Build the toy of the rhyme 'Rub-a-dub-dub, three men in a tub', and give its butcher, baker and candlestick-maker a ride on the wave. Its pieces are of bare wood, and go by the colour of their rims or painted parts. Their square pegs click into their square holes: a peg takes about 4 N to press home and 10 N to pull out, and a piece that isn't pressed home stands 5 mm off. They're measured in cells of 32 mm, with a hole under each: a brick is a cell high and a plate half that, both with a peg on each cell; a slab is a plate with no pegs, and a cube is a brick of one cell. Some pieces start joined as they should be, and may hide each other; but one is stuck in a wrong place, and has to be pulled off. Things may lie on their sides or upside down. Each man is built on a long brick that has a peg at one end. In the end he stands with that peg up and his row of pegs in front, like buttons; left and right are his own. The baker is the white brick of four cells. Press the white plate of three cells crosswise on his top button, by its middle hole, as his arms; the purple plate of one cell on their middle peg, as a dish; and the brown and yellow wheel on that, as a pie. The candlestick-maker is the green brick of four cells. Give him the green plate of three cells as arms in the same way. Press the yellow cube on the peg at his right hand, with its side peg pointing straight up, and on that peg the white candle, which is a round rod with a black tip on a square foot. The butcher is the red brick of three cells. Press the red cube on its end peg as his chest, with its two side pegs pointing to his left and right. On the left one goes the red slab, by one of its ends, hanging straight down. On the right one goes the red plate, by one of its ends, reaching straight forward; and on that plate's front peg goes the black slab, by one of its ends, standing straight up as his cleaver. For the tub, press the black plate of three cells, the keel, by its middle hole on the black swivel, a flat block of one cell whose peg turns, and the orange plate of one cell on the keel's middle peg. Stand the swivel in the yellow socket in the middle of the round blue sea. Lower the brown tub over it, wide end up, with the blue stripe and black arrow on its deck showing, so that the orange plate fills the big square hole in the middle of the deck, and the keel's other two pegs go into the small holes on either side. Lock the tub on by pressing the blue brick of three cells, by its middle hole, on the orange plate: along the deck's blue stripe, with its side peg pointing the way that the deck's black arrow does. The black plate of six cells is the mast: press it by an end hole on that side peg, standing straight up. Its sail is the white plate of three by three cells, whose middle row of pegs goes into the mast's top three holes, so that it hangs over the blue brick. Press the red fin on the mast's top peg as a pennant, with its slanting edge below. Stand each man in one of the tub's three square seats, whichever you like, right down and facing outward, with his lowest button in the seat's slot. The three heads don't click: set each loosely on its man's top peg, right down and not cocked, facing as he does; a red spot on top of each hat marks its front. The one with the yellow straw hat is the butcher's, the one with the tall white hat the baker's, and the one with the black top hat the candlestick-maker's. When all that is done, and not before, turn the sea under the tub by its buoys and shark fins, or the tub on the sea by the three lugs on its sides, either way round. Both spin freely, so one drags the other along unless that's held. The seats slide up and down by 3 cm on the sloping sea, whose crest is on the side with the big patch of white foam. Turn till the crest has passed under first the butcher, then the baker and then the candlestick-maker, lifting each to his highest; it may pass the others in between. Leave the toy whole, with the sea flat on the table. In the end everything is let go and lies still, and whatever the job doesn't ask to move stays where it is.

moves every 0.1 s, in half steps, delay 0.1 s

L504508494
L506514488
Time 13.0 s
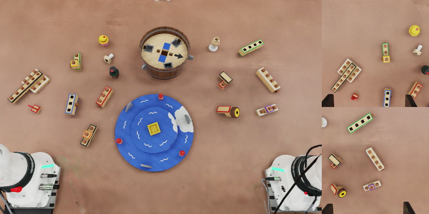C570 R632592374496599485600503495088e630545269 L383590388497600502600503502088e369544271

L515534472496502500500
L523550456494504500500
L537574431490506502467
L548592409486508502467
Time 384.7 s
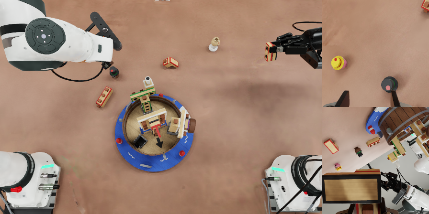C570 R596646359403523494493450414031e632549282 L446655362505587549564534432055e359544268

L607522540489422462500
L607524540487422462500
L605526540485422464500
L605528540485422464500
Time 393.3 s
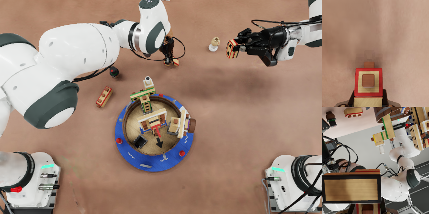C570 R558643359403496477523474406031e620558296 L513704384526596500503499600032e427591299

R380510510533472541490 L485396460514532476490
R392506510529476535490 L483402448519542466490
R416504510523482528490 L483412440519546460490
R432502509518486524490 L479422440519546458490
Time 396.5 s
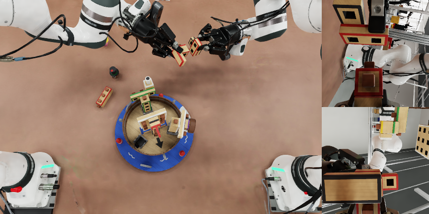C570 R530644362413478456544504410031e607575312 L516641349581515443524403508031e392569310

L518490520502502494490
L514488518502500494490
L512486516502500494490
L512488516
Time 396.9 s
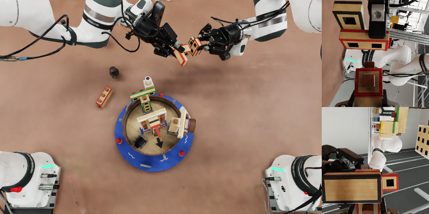C570 R530644362413478456544504410031e607575312 L517642350581515443523403507031e393571312

L512490514
L508494510
L506498506
hold
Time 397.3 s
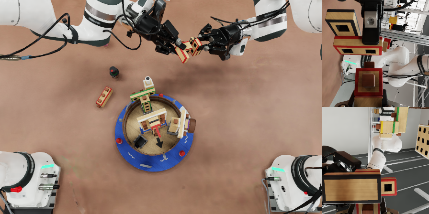C570 R530644362413478456544504410031e607575312 L519641352581514443522403507031e394572312

hold
L498498498
L498496498
L498496498
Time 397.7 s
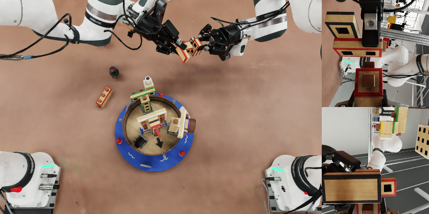C570 R530644361413478456544504410031e607575312 L519641352581513443521402507031e394573313

L498496498
L498498498
L498498498
L498498498
hold
R500500500 L504498500
L510500504502500498490
L510500504
L512500506
L512504506
L510506508
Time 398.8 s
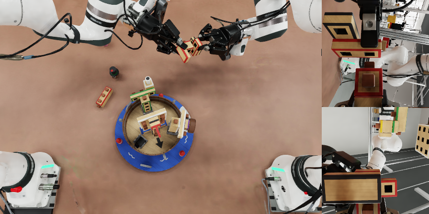C570 R530644361413478457544504410031e608575312 L520640352581513443521402507031e394573313

L510508508
L510508508
L510508508
L510508508
L510510510
L510510510
L510508508
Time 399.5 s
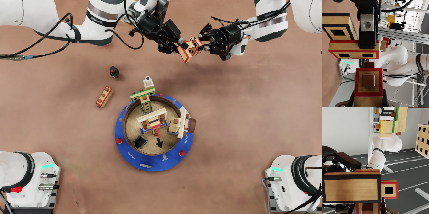C570 R530644361413478456544503410031e608575312 L520640352581513443520402506031e395574313

L508506506
L506504504
L504500504
hold
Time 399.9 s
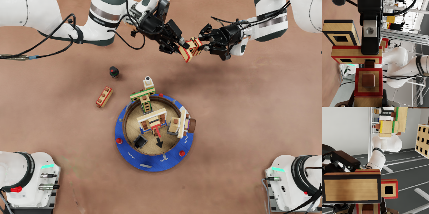C570 R530644361413478456544503410031e608575312 L522641353581513443520402507031e395575314

hold
L500500500
L502502500
hold
L504502502
L506502504
L506502504
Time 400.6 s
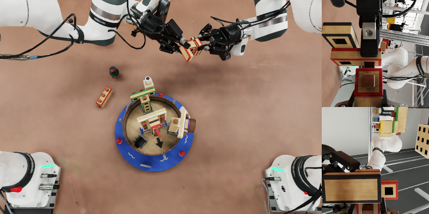C570 R530644361413478457544503410031e608575312 L522641354581513443520402506031e396575314

L504500504
hold
hold
hold
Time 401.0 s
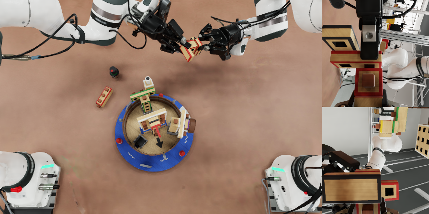C570 R530643361413478456544504410031e608575312 L523641354581513443519402506031e396576315

hold
R496500496 L502500504
R492498494 L506502506500498502490
R488498492500498502490 L510502510
R486496490 L514504512500496500490
R482496488 L518504516
R480494486 L522506518
R480494486 L524506520500494500490
R480494484 L526506521500494502490
R478494482 L524504520500494502490
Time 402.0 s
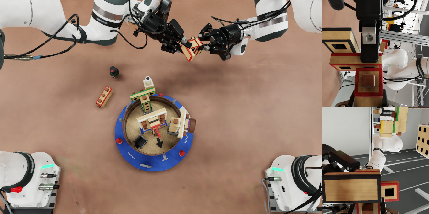C570 R530644362412479457543503410031e608575312 L524642355581512443519402506031e397577315

R476492482 L522504520500494502490
R476492480 L522504518500494502490
R474492481 L520504518500494502490
R474492481 L520504518500494502490
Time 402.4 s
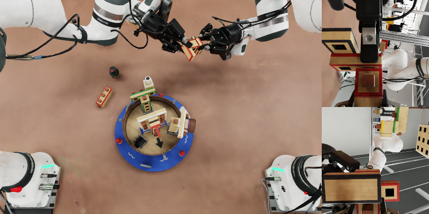C570 R531644362412479457543503410031e608575312 L524642355581512443519402506031e397578316

R474492481 L520504518500494502490
R474492481 L520504518500494502490
R474492481 L520504518500494502490
R474492481 L520504518500494502490
R474492481 L520504518500494502490
R474492481 L520504518500494502490
R474492481 L520504518500494502490
R474492481 L520504518500494502490
R472492479 L522504520498494500490
R470492479 L524504522496496500490
R470492479500494502490 L524504524494496498490
R470490477500494504490 L526504523494498496490
R472490479500494504490 L524504522500496498490
R470490477500494504490 L522504520504494498490
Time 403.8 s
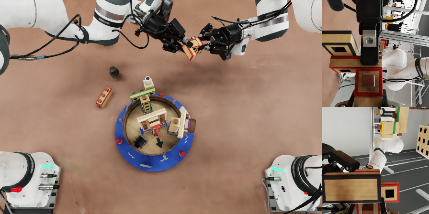C570 R531644362412479458543503410031e608574312 L525642356581511443518402507031e397579316

R467488475500494504490 L522504518508494500490
R467488475500494504490 L522504518512492500490
R467488475500494504490 L522502516508490500490
R467488475500494504490 L522502516504488500490
R467488475500494504490 L522502516500486500490
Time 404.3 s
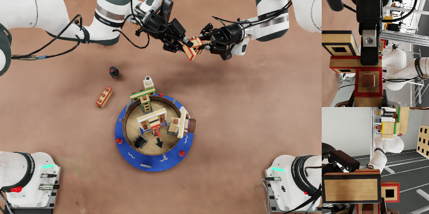C570 R531644362412479458542503410031e608574312 L525642356581511443518402507031e398580317

R467488475500494504490 L524500516498482500490
R467488475500494504490 L522500516498484504490
R465488473500492504490 L522500516500486506490
R465486473500492504490 L520498516502490508490
R465486473500492504490 L520498516504492512490
R465486473500492504490 L520498516504492510490
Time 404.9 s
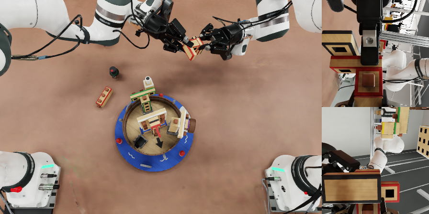C570 R531644362412479458542503409031e609574312 L526643356581511443518402507031e398580317

R465486473500492504490 L520498516504492508490
R465486473500492504490 L518500516502492504490
R463488473500492504490 L518500516502492502490
R463488473500492504490 L518500516502492502490
R463488473500492504490 L518500516502492502490
R463488473500492504490 L518500516502492502490
R463488473500492504490 L518500516502492502490
R463488473500492504490 L518500516502492502490
R463488473500492504490 L518500516502492502490
R463488473500492504490 L518500516502492502490
R463488473500492504490 L518500516502492502490
R463488473500492504490 L518500516502492502490
R463488473500492504490 L518500516502492502490
R463488473500492504490 L518500516502492502490
R463488473500492504490 L518500516502492502490
R463488473500492504490 L518500516502492502490
R500500500500500500490 L500500500500500500490
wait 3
R502500502 L496500498
R506502502 L494498496
R510502504 L490498494
R512504506 L486496494
R512504506 L486496494
R512504506 L488496494
R512504506 L488496494
R512504506 L488496494
R512502506 L488496494
R512502506 L488496494
R512502506 L488496494
R512502506 L486496492
R512502506 L486496492
R512502506 L486496492
R512502506 L486496492
R512502506 L486496492
R512502506 L486496492
R508502504 L490498494
R506502502 L494498496
R504500502 L496498498
R500500500 L498500498
hold
hold
L498500500500500500523
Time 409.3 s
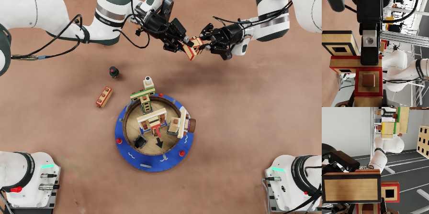C570 R531644363412479458542503409031e609574312 L526642356581512443519402507031e398579317

L498500500500500500523
L498500500500500500523
L498500498500500500517
R494498496
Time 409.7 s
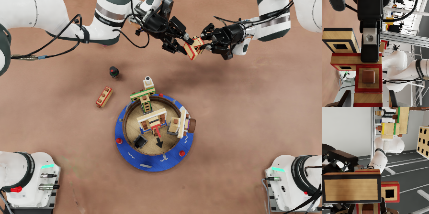C570 R532644363411480458542503409031e609574312 L525642356581512443519402507052e398579317

R490498494 L502500494
R490498494 L502498496
R490498494 L502498496
R492498494 L502498496
R494498496 L502498496
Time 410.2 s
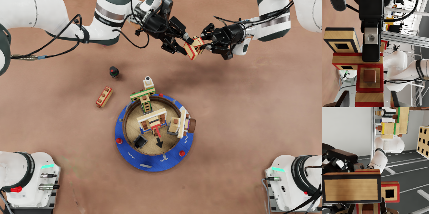C570 R532644363412480458542503409031e609574312 L525643356581512443519402507055e398579317

R496498500 L502498496
L502498496
hold
hold
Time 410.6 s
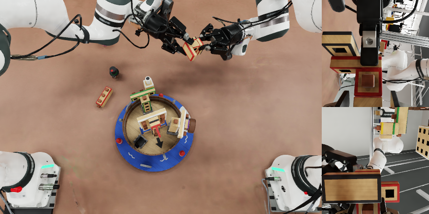C570 R531644362412479458543503410031e608574312 L525642356581512443519402507055e398579316

L494500504
L488498510
L480498516
L472496521
L461496529
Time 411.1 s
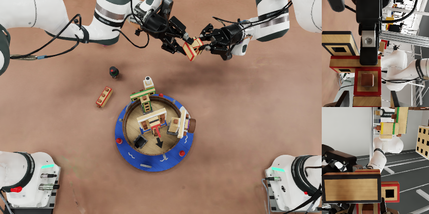C570 R531644362412479458543503410031e608574312 L525642356581512443519402507055e397579317

L451494533
L455496531
L461500525
L466502519
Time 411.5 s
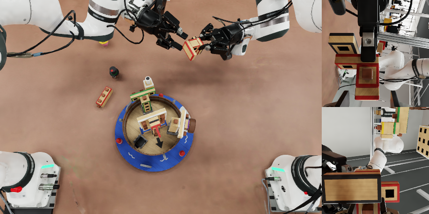C570 R531644362412479458542503410031e608574312 L520641361582510444518402508055e395579317

L468502515
L466480515504494506500
L462458517506486510500
L462422513508470516500
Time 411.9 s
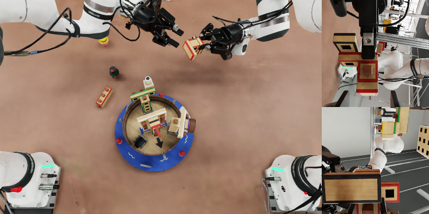C570 R531644363412479458542503409031e608574312 L516639363583511445517402507055e393576316

L464394509510456522500
L448386495509442528500
L428392479507436532500
L395418466503426538500
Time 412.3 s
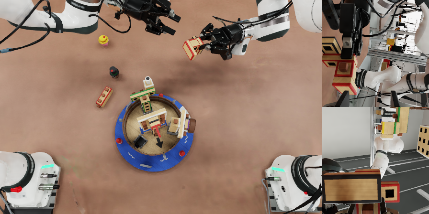C570 R531644363412479458542503409031e609574312 L512625366590520462524403505055e387562303

L371444459501420540500
L357468455497416540500
L353480453495416538500
L361486455493416536500
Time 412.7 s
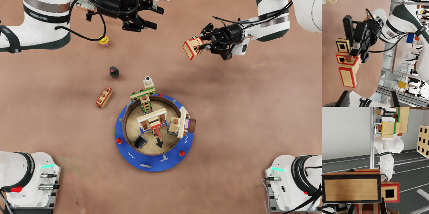C570 R531644363412479458542503409031e609574312 L496616363592539498539409514055e378546272

L369488461491418532500
L389488466489426528500
L401490470486434524500
L416492478486442520500
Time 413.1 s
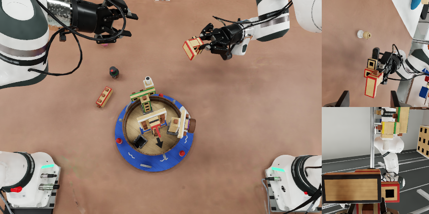C570 R531644363412479458542503409031e609574312 L477616357577555530545418534055e370544244

L424492486488446518500
L426498490486446518500
L426498490486446516500
L422504486484440518500
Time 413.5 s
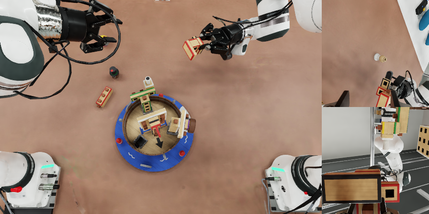C570 R531644363412479458542503409031e609574312 L465617354561566545542426552055e370548229

L418510480482436518500
L411524474478430518500
L405534474474424521500
L409548474472420519500
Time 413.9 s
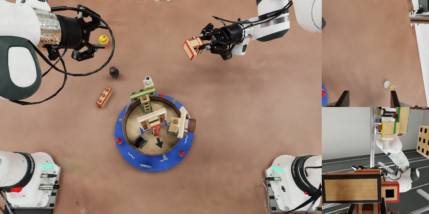C570 R531644363412479458542503409031e609574312 L454622352539576551530437572055e379557214

L418558478472416517500
L434570483470416513500
L446578487470416511500
L464586491468418507500
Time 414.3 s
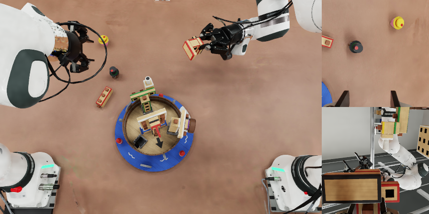C570 R531644363412479458542503409031e608574312 L440635348512587547501452588055e393567205

L480588496466418503500
L498592500466420499500
L510598504466420493500
L524608504466422487500
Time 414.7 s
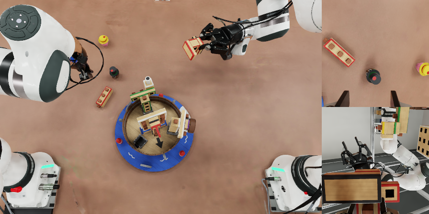C570 R531644363412479458542503409031e608574312 L431652346492594532464467587055e406571210

L538620501466422479500
L546630501467424471500
L552636499469426467500
L554626501473436467500
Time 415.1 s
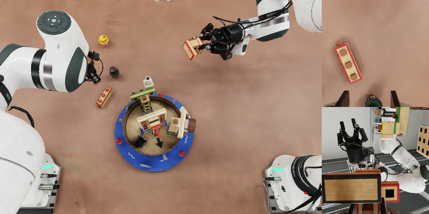C570 R531644363412479458542503409031e608575312 L427673345486598514431480569055e418571223

L558614505479446466500
L562592509487462472500
L566572509494474476500e519498570
L568544511498484480500e515502544
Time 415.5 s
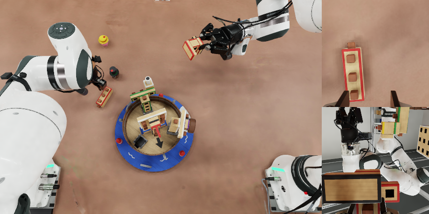C570 R531644363412479458542503409031e608575312 L426693344493600501413493550055e425571238

L568524511500492484500
L562504513502498488500
L560492517504500490500
L558486519504500490500
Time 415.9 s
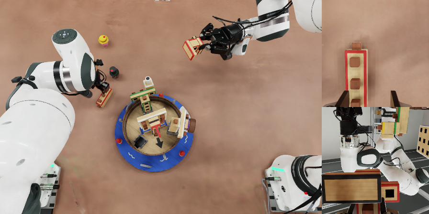C570 R531644363412479458542503409031e608575312 L427700343496600498411497545055e427572242

L556486519504500490500
L556486519504500490500
L556486517504500490500
L548488515504500492500
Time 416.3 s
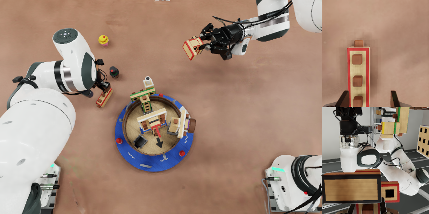C570 R531644363412479458542503409031e608575312 L429700344497600499411498545055e427572242

L532492509502500494500
L516496504
L504498500
hold
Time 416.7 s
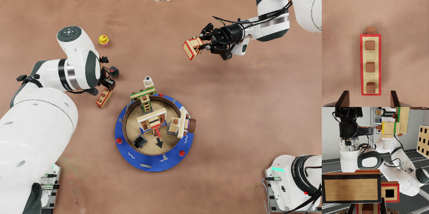C570 R531644363412479458542503409031e608575312 L435698346499600500411499546055e427572242

L500500496
L500500494
L500500494
L500500494
L500500496
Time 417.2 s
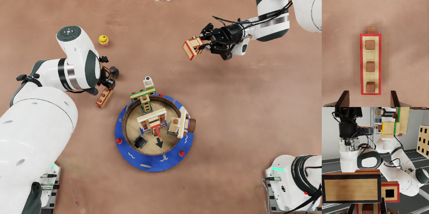C570 R531644363412479458542503409031e608575312 L435698346500600500411500545055e427572243

L498500496
L496500498
L494502498
L494502498
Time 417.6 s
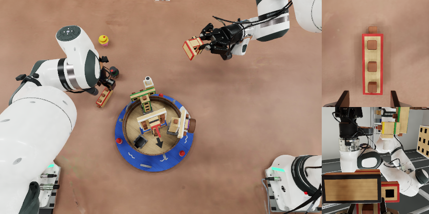C570 R531644363412479458542503409031e608575312 L435698346501600500411501545055e427571243

L496500498
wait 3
L500506500
L498514500
L496532500
